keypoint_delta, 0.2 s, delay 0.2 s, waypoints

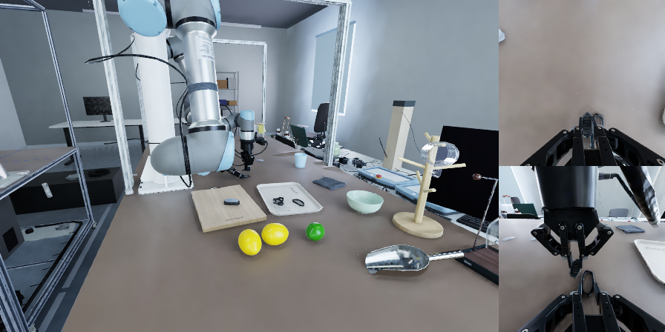R -47 448 1228, 73 57 37, 44 1 -90, 29. L -12 423 1276, 0 100 0, 43 0 -90, 21. Camera 464, 0 31 95, 100 0 0

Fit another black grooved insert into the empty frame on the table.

R500501497511502477487501528 L493508472492501519510501480
